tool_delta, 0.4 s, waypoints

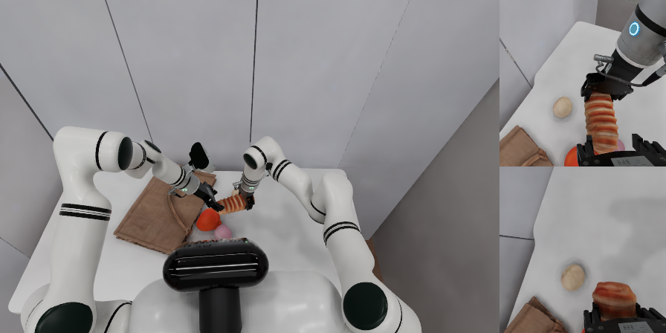R 7 880 552, -11 98 18, 38 21 -90, 49. L -86 817 510, 47 87 18, 42 -3 -91, 59. Camera 1018, 2 78 62, 100 -3 0

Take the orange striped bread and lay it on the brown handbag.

R501499500500500500493 L496495555501497502500
